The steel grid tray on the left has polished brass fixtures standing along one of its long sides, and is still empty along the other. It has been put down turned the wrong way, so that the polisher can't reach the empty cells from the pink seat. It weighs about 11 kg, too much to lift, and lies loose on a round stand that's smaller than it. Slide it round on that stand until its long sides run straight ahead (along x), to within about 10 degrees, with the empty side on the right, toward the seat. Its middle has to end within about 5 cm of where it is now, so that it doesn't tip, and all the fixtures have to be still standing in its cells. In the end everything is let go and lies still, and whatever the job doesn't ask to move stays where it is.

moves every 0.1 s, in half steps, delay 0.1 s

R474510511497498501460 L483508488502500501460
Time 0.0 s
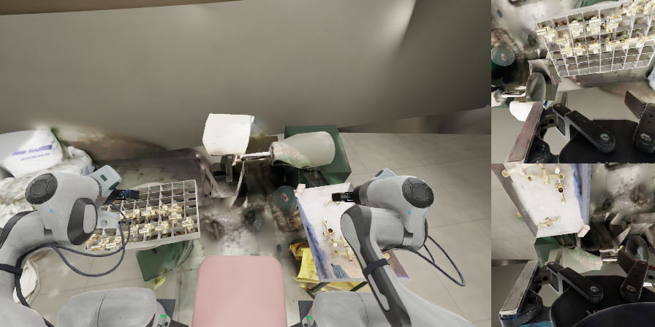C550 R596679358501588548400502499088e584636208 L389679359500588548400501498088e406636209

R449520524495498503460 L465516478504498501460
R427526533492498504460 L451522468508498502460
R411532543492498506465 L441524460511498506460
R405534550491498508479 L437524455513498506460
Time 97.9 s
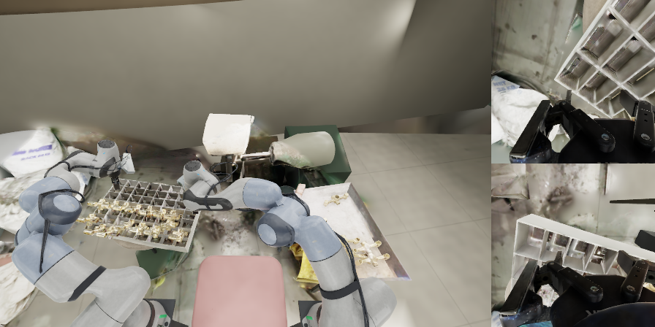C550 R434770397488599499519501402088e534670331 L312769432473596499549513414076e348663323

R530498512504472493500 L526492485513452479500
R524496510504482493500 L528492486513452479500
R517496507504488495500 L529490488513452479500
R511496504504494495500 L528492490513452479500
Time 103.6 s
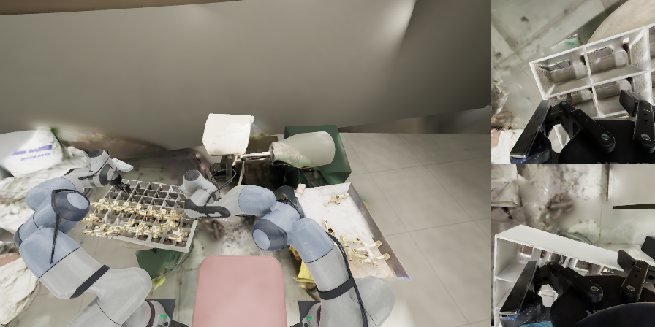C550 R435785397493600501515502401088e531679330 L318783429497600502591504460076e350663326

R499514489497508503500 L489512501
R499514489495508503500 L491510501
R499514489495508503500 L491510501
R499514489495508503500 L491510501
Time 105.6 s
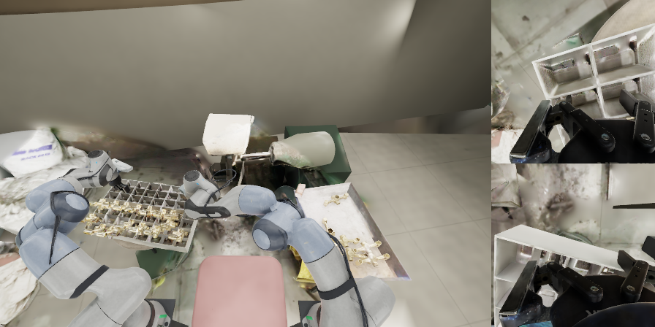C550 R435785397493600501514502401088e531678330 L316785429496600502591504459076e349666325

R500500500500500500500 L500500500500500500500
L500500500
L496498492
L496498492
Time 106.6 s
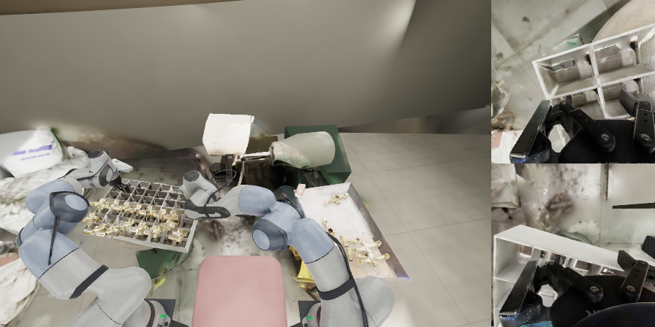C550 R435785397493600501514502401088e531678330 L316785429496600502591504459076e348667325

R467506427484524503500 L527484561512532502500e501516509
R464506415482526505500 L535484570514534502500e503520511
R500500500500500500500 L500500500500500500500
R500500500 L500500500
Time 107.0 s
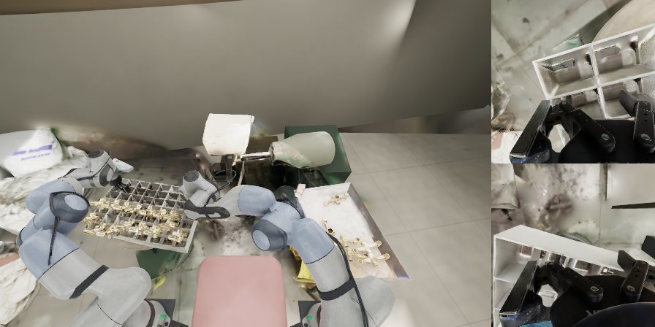C550 R435785396494600501513502401088e531678330 L317785430496600502591505458076e348667325

hold
hold
L501496496
L503494497
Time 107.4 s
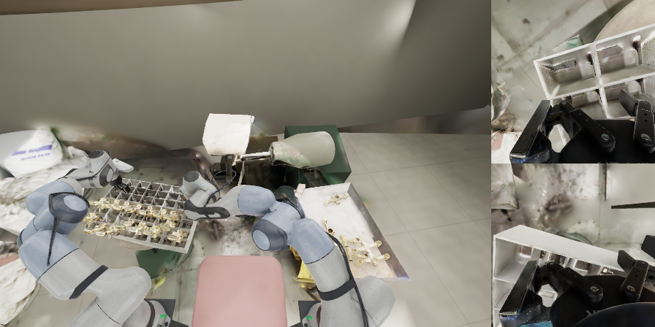C550 R435785396494600501512502401088e531677329 L317786430496600503591505458076e347668325

L503494497
L503494497
L506494495498498499511
L508492496498496499511
R495500494496506501500 L511490504499502502511
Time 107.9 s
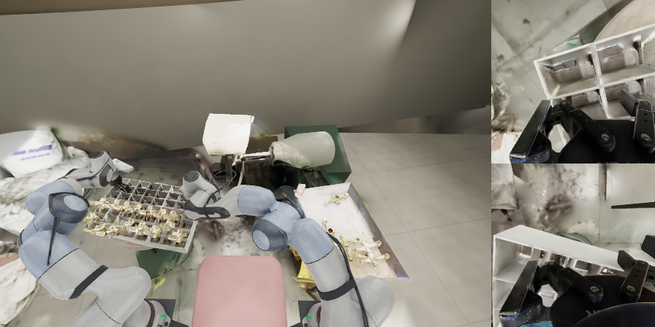C550 R435785396494600501512502401088e531677329 L316786430496600503592505460084e347668325

R500500500500500500500 L500500500500500500500
L500500500
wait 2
L504496499
L509492499497500501500
R496500492496506501500 L511490506499506502500
R493502483494510500500 L514488515499512502500
R489502476491516501500 L516486522501516503500
R486504466489520501500 L519484531503522503500
R478506449487520502500 L525480548508522502500
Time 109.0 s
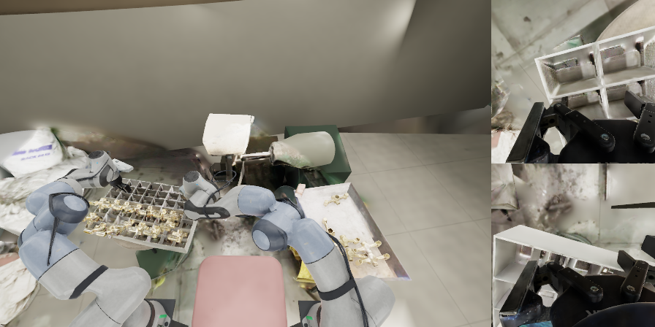C550 R435785396494600501512502401088e531677329 L316786430496600503592505461087e347668325

R471508432482518503500 L528476563512522502500
R468508423482518503500 L530476570514522502500
R466510416480518502500 L534474580516522501500
R463510411480518502500 L535474582516522501500
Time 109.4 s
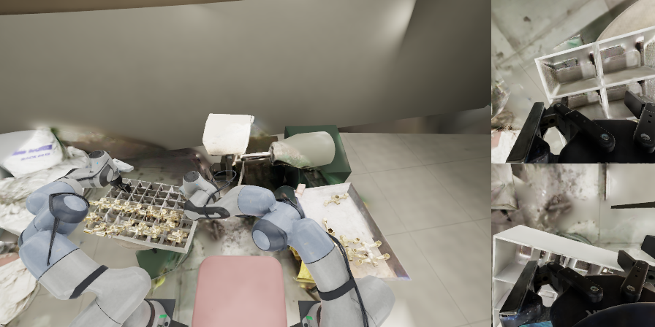C550 R435785395494600501512501401088e531677329 L317786431496600503592505460087e347669325

R462510408480518502500 L535472582518522502500
R462508408482518503500 L537474583516522501500
R462508408482518503500 L537474583516522501500
R462506408484518505500 L539474582516522501500
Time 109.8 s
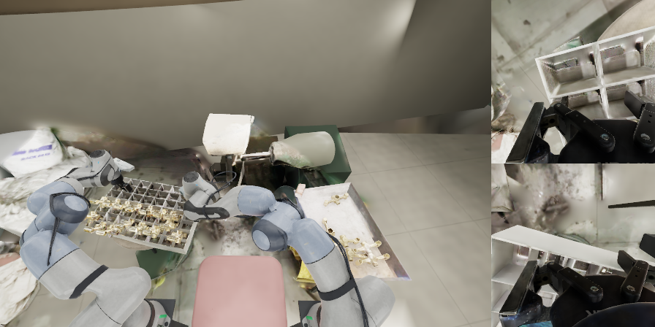C550 R435785393494600499510500400088e531677329 L317786432496600503591505459087e347669326

R500500500500500500500 L500500500500500500500
hold
hold
hold
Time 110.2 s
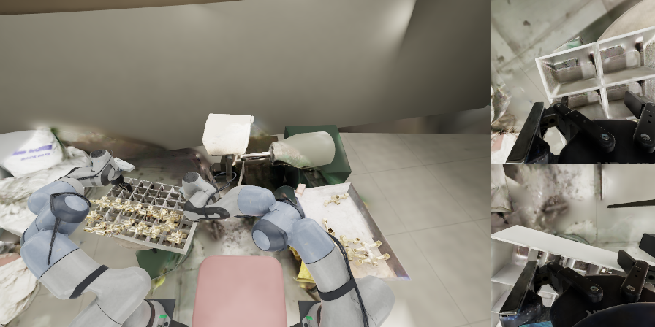C550 R436785393494600499509500400088e531677329 L318786432496600503591505458087e348669326

R497500495499502502500 L505496504500502500500
R495500490497504501500 L508492507499506502500
R488502477495510503500 L512490514499514502500
R483502467492514504500 L516488524501520503500
R471504438488514505500 L520482542508520502500
R459506411482512505500 L526476563512522502500
R455508402482512505500 L526476569514522502500
R451508390479512506500 L530474579516522503500
R446508380477512505500 L533472588518522502500
R500500500500500500500 L500500500500500500500
L500500500
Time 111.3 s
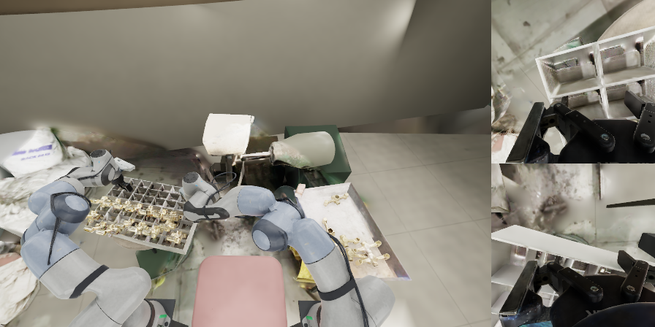C550 R435786392495600498509499400088e531676329 L318786433496600503590505458087e348670326

R503500509
R503500509
R498496499498504499500 L503496509502504501500
R493494489496508501500 L507494517502508501500
R486492479496512501500 L512492529504514501500
R481490469493516502500 L515490538506518502500
R475488459489518501500 L518486550510520503500
R470486449487522502500 L521484561511524504500
R469486444487522502500 L523482566514524502500
R467486439487522502500 L524482570514526502500
R465484439486522504500 L524482570514524502500
R464484436486522504500 L523482572516524503500
R464484436486522504500 L524482570516524503500
R464484436486522504500 L524482570516524503500
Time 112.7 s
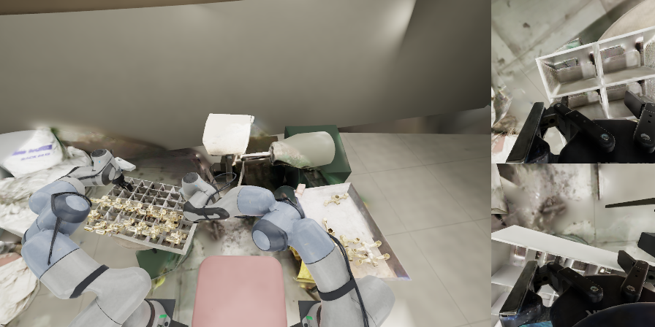C550 R436786391495600498508498400088e530676329 L319786433496600503590505457087e348670327

R464484436486522504500 L524482570514524502500
R500500500500500500500 L500500500500500500500
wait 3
R494496492497508501500 L504498508502506501500
R490492484496514501500 L507496517501514503500
R486490479496520501500 L511494524503520503500
R480486471493526502500 L515492532505526504500
R474482456491526503500 L518488548508526502500
R467478444489524503500 L524484562512526502500
R464476436487524502500 L526482569514526502500
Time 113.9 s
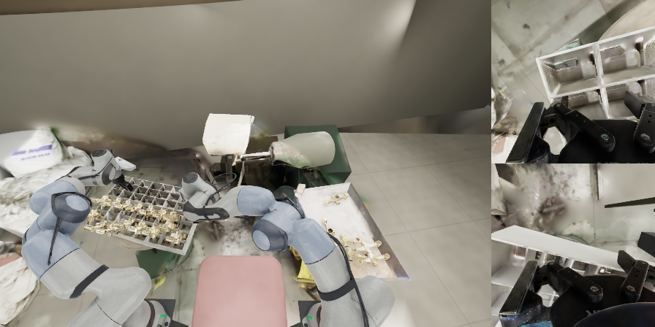C550 R436786391495600498507498400088e530676329 L319786434496600503590505456087e348670327

R459474430486524504500 L527480575516526501500
R500500500500500500500 L500500500500500500500
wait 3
R494496494497506501500 L504498508502506501500
R490492486497512501500 L506496514501512503500
R486490479496518501500 L509492524503518503500
R480486471493524502500 L513490533505524504500
R476484463491530503500 L514488542507530504500
R472482456489534503500 L517486552509534505500
R469480451489536503500 L518484556511536504500
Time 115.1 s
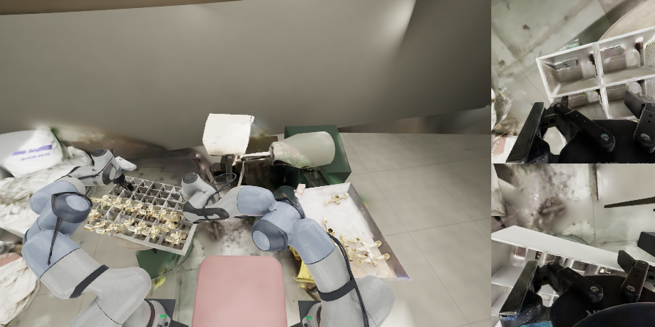C550 R436786391496600498506498400088e530676329 L319786434496600504589505456087e348670327

R466478447486538504500 L519484560513538504500
R466478447486538504500 L517484558511538506500
R500500500500500500500 L500500500500500500500
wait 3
R494494492499506502500 L503498505500506500500
R489488482499512504500 L505496512499510502500
R483482474496518505500 L507494519501516503500
R478478464494522505500 L511492526503520503500
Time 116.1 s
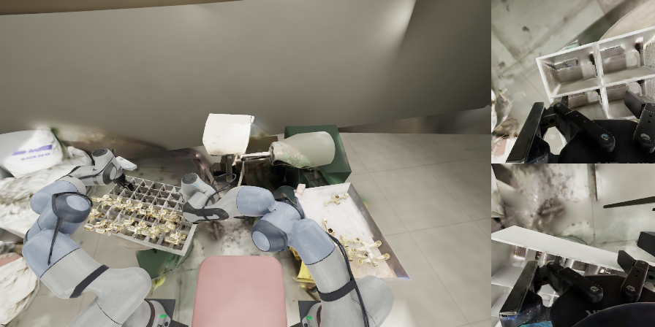C550 R436786390496600498505498400088e530675328 L320786435496600504589505455087e348671327

R473472454492526506500 L513490533505524504500
R469468446490530505500 L515488540507528504500
R466466441488532505500 L516488543507528504500
R463464438488532505500 L515486547507528504500
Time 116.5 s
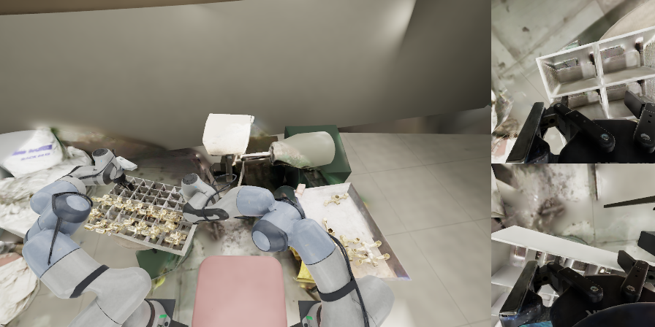C550 R436786390496600498504498400088e530674328 L320786435496600504589505454087e348671327

R462464440487530507500 L513486544507528504500
R460464439487530507500 L511488543508526502500
R459464439489530507500 L511488543510526503500
R459462437489530507500 L511488543508526502500
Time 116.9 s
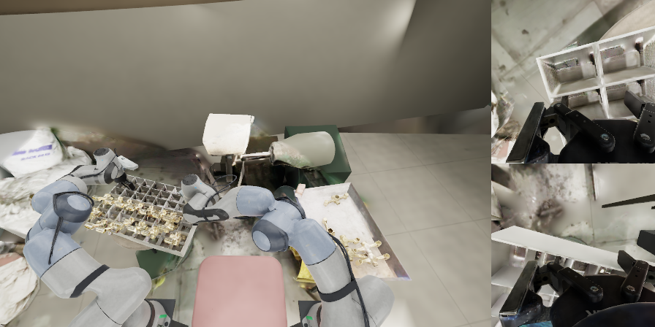C550 R436786388496600497502497400088e530673328 L322786436496600504588505452087e349671328

R458462434489530507500 L513488546508528502500
R456462434489530507500 L513488546507528504500
R454462433489532507500 L513488546507528504500
R454462433489532507500 L513488546507528504500
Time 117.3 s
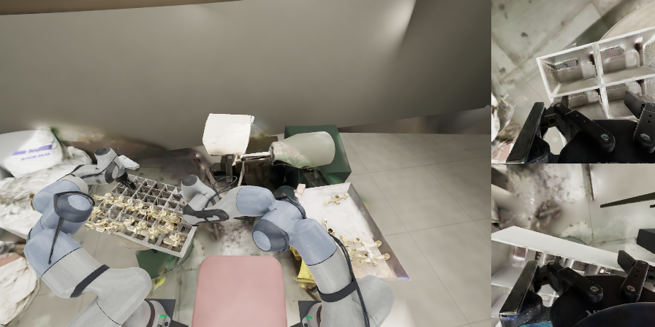C550 R437785386497600497500497400088e530672328 L323786437497600504587505450087e349672328

R452462432491532508500 L513488546507528504500
R500500500500500500500 L500500500500500500500
hold
hold
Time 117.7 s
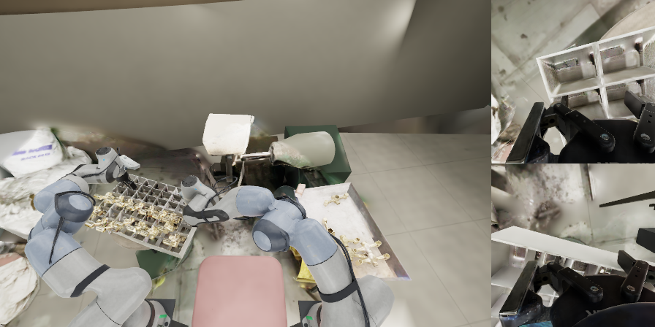C550 R437785386497600497499497400088e530671328 L324786438497600504586505449087e349672328

hold
R492492491500506500500 L501496511502504501500
R486486483497512501500 L502492520501506503500
R479480473497518501500 L503488530505510504500
R473474464495522503500 L502486540507512504500
R466468454492526504500 L503482549510514503500
R461462446491530503500 L505480558513518504500
R458460441491530503500 L505478563513518504500
R455458437488532505500 L506478569515518505500
R455458436488532505500 L506478569515518505500
R453456435490530505500 L506478569515518505500
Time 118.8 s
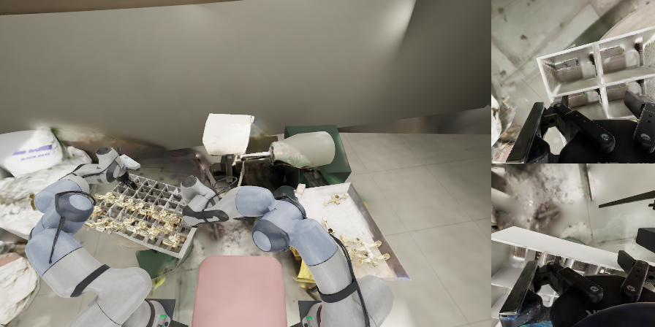C550 R437785385497600497498497400088e530671327 L324786438497600504586505449087e349672329

R500500500500500500500 L500500500500500500500
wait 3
R492492491500506500500 L501498504499506502500
R486486483499510502500 L500498506499512504500
R479480474497516501500 L501496509499518504500
R473474466495520503500 L502494513500524506500
R465468458494526505500 L503494518500528506500
R459464449492530504500 L504492522502534507500
R455460442490532505500 L504490526502536507500
R451456436490536505500 L506490529504540508500
R451456436489536507500 L505490531504540508500
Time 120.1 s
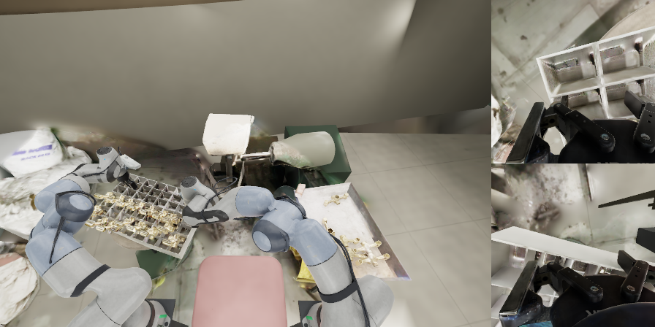C550 R437785385498600497497497400088e530671327 L325786438497600504585505448087e350672329

R500500500500500500500 L500500500500500500500
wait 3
R492492491500506500500 L502498507499504502500
R485486483499512502500 L504496514499508502500
R477480474497518503500 L506494521501512503500
R469472465495524503500 L508490528503516503500
R464468455492528504500 L509488537505518504500
R456462446490532505500 L511486545507522504500
R453458441490534505500 L512486548509522505500
R449456436490536505500 L513484552510522503500
R450456434489536507500 L514484555511524504500
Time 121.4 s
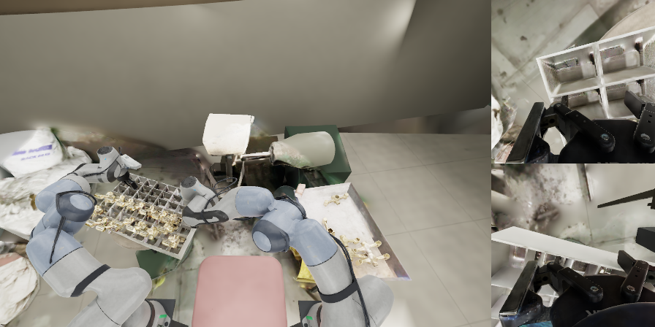C550 R437785384498600496496496400088e530670327 L325786439497600504585505447087e350672329

R448454433489536507500 L514484555511522504500
R448454433489536507500 L514484555511522504500
R448454433489536507500 L514486555511522504500
R446454433489536507500 L516486555510524503500
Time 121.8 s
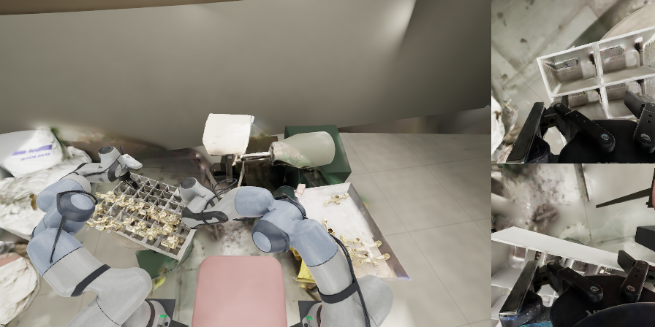C550 R437785382498600496494496400088e530670327 L326786439497600504584505446087e350672329

R446454431491536508500 L518486556510524503500
R446454431491536508500 L520486557510524503500
R445454428491538508500 L520486557510524503500
R500500500500500500500 L500500500500500500500
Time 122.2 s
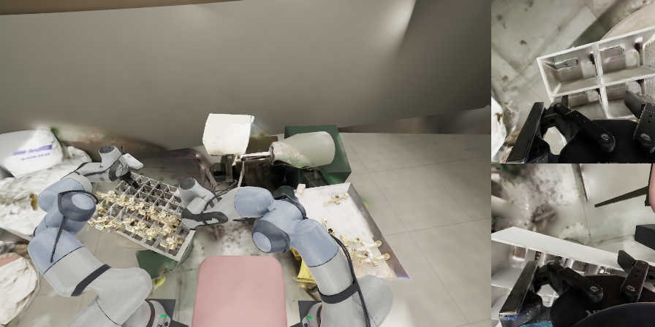C550 R437785381498600496492496400088e530669326 L327786440497600504583505444087e351673330

L500500500
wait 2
R492492491499506502500 L502498507499504502500
R483486482499512504500 L504496514499508502500
R475478473497518503500 L506494521501510503500
R469472465496524505500 L508492528503514503500
R462466454494528506500 L510490535505516504500
R454460446491532508500 L512488542507518504500
R450458440491534508500 L515486547510520503500
R447454435491536510500 L515484551510520503500
R446454433489536509500 L517484553510522503500
R444454430489536509500 L517484553510522503500
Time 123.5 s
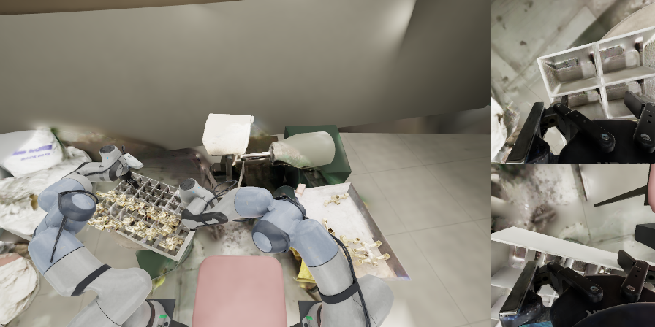C550 R436785380498600496491496400088e530669326 L327785440497600504582505443087e351673330

R443452429491536510500 L519484554510522503500
R443452429491534508500 L521484555511522504500
R442452425491536508500 L522486555511522504500
R500500500500500500500 L500500500500500500500
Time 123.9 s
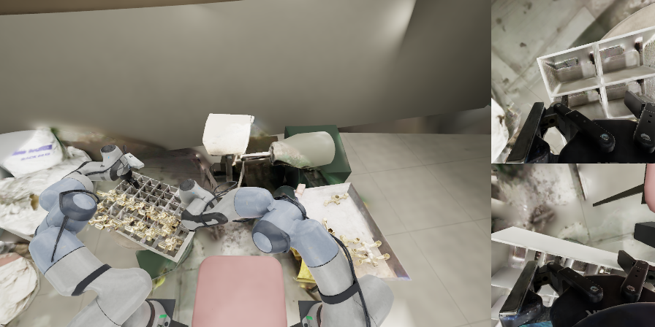C550 R436785379498600496490495401088e530668326 L328785441496600504581505442087e351673331

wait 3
L503498499500494500500
L505496497500488500500
L505484497500484500500
L507472498500482500500
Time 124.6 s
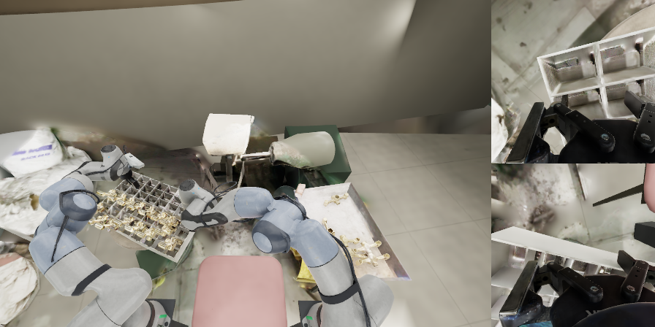C550 R436785379498600496490495401088e530668326 L328786441496600504582505443087e351673331

L508452496500486500500
L506432495500490500500
L506416495
L506404495
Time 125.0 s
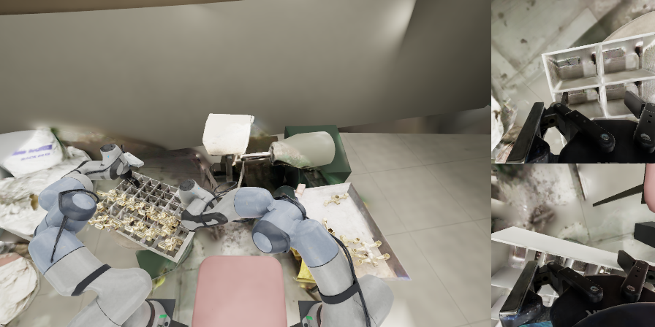C550 R436785379498600496490495401088e530668326 L328783441496600504585505448087e351672330

L508418494499512504500
L517440493496526505500
L525462493496540505460
L526476496496546507460
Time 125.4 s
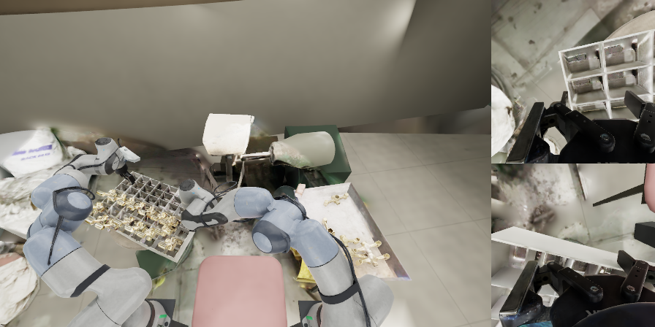C550 R436785379498600496490496401088e530668326 L325772442493600505581508443087e352667329

L524480497495550509460
L519478500496552511464
L516476501496552511478
L516474503496552511489
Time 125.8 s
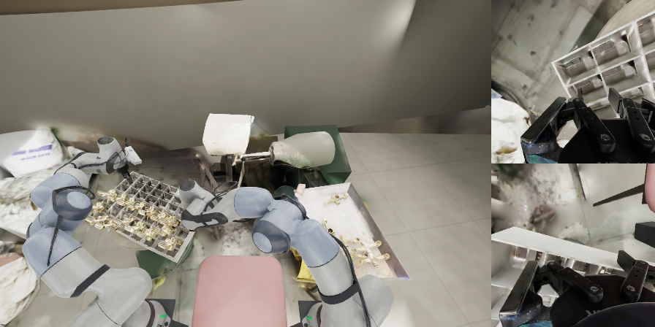C550 R436785379498600496490496401088e530668326 L326771443491599505565510425041e352665329

L513474504496552513500
L513474504494552513500
L515476507494552513500
L514478509494552513500
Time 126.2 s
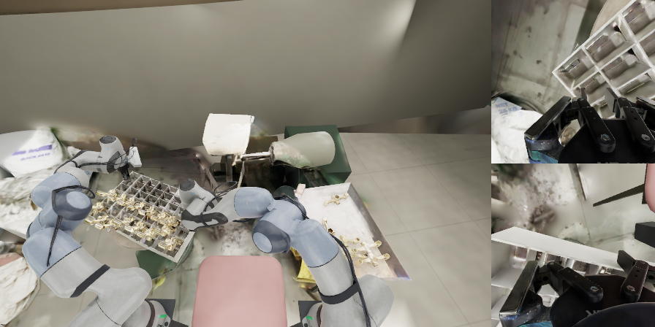C550 R436785379498600496490496401088e530668326 L325769444486599506543511410036e352665329

L514482509493552515500
L515486511491550514500
L517492512491550514500
L519496514491550514500
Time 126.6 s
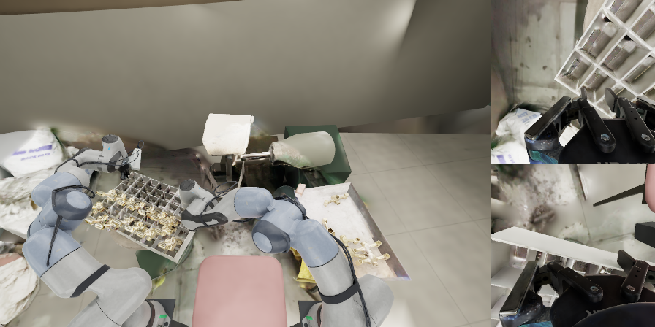C550 R436785379498600496490496401088e530668326 L324768445482598507518510402036e353665329

L516500516491552514500
L516504516489552513500
L516510516489552513500
L516512516489550513500
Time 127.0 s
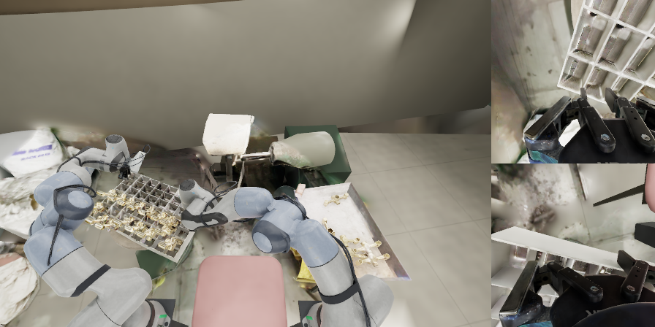C550 R436785379498600496490496401088e530668326 L324768446477597507493505400036e353665330

L516514516489550513500
L515514517489550513500
L514522517493536508500
L512530516498522506500
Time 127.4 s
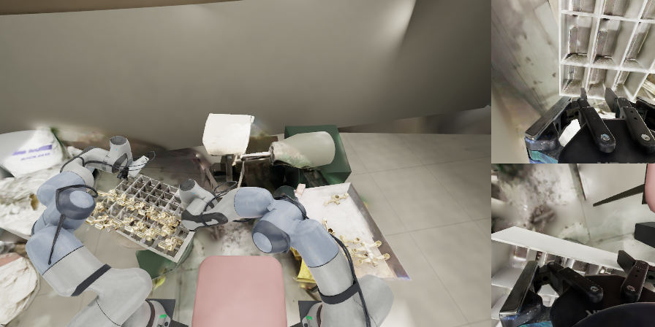C550 R436785379498600496490496401088e530668326 L324770447473596507469498405036e354666330

L507540517501512504500
L505546518501508503500
L504548520502506501500
L505546525
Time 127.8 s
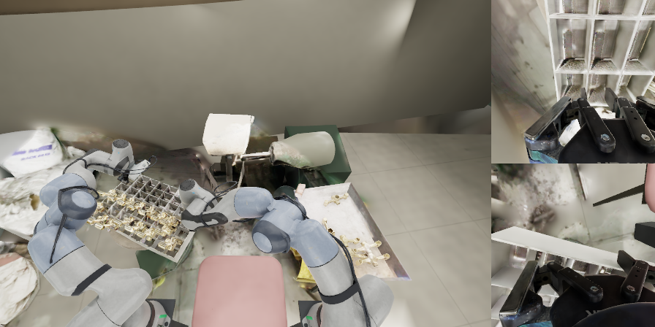C550 R436785379498600496490496401088e530668326 L324776446472596507464496407036e353669331

L504530526504504501500
L506526527503504503500
L507520525503504503500
L507514525503504503500e505524510
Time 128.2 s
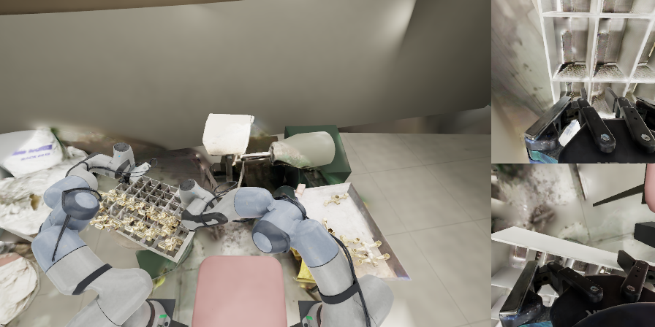C550 R436785379498600496490495401088e530668326 L323782446473596506464496407036e353673332

L507512523503504503500e503522509
L509514524
L515510526504502501495
L518508529504502499495
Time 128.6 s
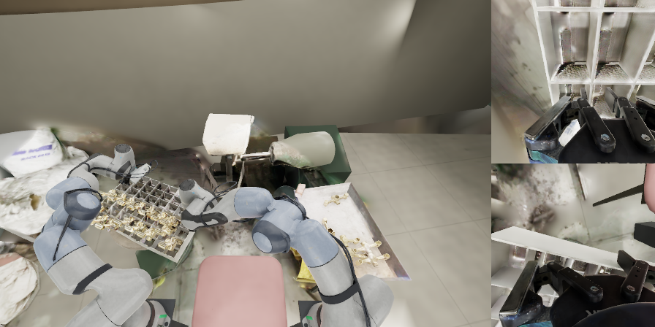C550 R436785379498600495490495401088e530668326 L322784446471596507463495407036e353675333

L521504532504502499491
L521502534504502499495
L521500534504502501493
L519500531
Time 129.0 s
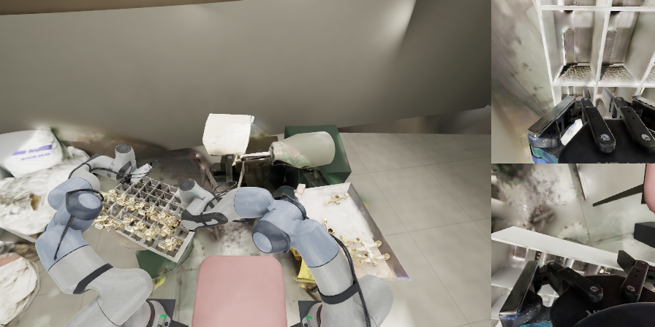C550 R436785379498600495490495401088e530668326 L322785448472596507463496407026e354677334

L519500527
L516500522
L515498519
L515498517
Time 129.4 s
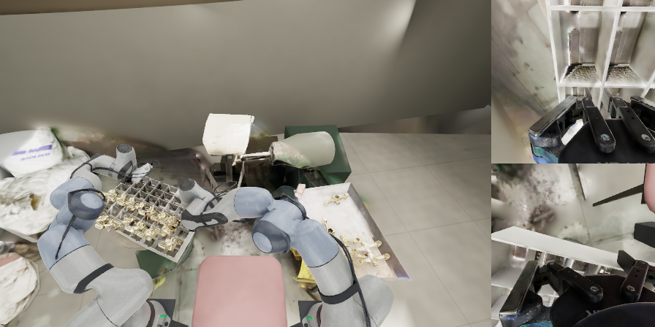C550 R436785379498600495490495401088e530668326 L323785449471595508463496407024e355678335

L514498517
L511498512
L506500506
hold
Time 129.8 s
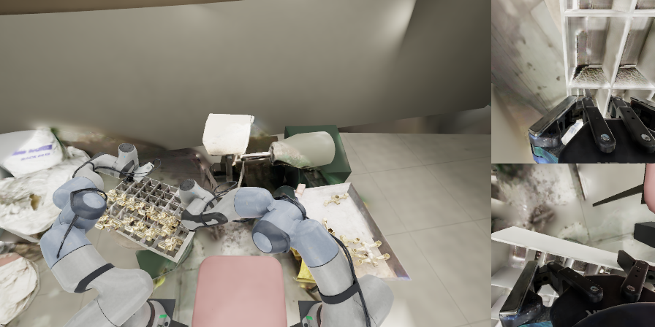C550 R436785379498600495490495401088e530668326 L325785451471595509462497407024e356679335

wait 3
R490492491499506502500 L505496510503502499500
R483484482501512503500 L508490521506502500500
R475478473499518504500 L513486531509504499500
R467470464496524505500 L516482541511506499500
R459464456496528507500 L520480550513506498500
R452460445493532508500 L526476558515506498500
R449456442493534508500 L526474563518508497500
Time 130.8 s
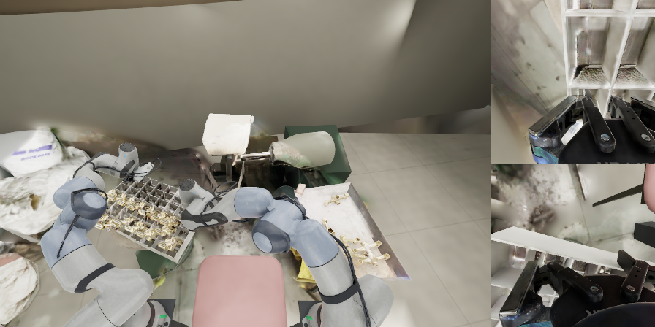C550 R436785379498600495490495401088e530668326 L325785451471595508463496407024e356679336

R445452436491534508500 L529472568520508498500
R443452436491534510500 L528472570520508498500
R443450436493534510500 L529472568520508498500
R443450436493532510500 L529474568518510497500
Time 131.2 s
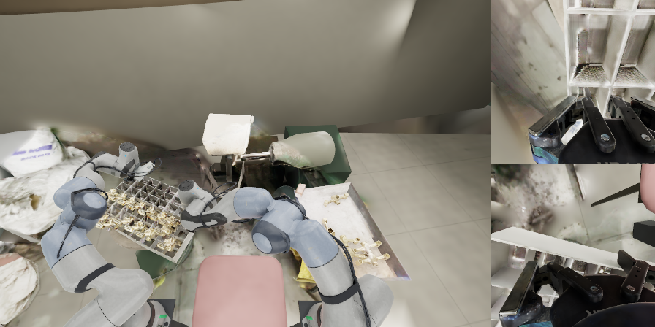C550 R436785378498600495488495401088e530668326 L325785452471595509462497407024e356679336

R500500500500500500500 L500500500500500500500
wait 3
R495496494502504501500 L505498506502504501500
R490490491503510503500 L507494513503508499500
R483486482501514503500 L510492520504508499500
R476480476501520504500 L513488525506508500500
R464470461498526506500 L521484540511508499500
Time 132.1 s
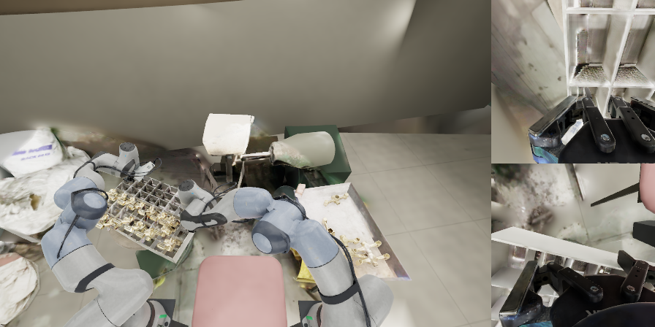C550 R436785378498600495488494401088e530668326 L326785452471595509461497408024e356680336

R452460445496532507500 L527478555515510498500
R445454436493534508500 L533476563518512497500
R437448426491538510500 L538472571520512496500
R436448423493538510500 L542474572520514496500
R436448423493538510500 L543474570518514497500
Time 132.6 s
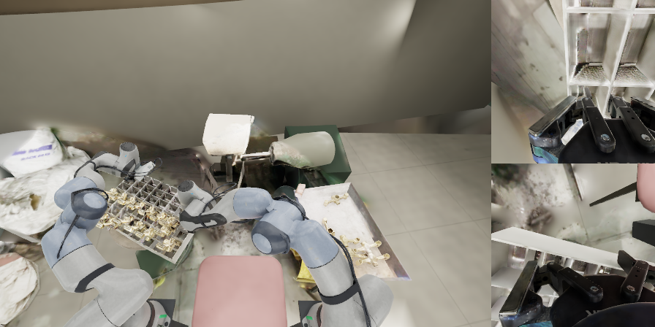C550 R435785376499600494486494401088e529668325 L327784454471595510460498408024e356680336

R437448426494538511500 L542478566516514497500
R500500500500500500500 L500500500500500500500
R500500500
hold
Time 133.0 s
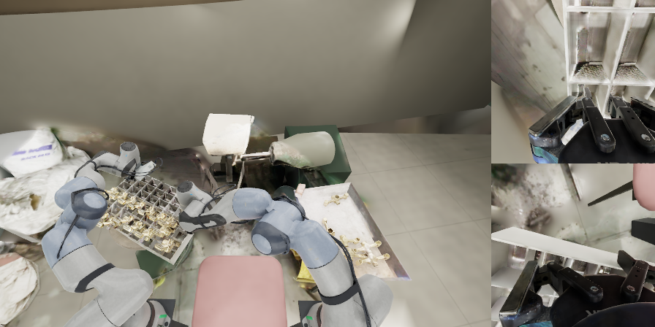C550 R435785375499600494484494401088e529667325 L327784454472595511458498409024e356680336

hold
R495496496501504503500 L503502505500502500500
R488492492505506504500 L508502509501504498500
R481486486503510505500 L512500516503506499500
R475482480503514505500 L518498522503506497500
R463472465500520508500 L528494536508508496500
R449460450499524510500 L537490549512510495500
R441456442496528511500 L545486558514510494500
R434450431496530511500 L552484567516512495500
R432450428496530511500 L556484568514514494500
R431450426496530511500 L558486569514514494500
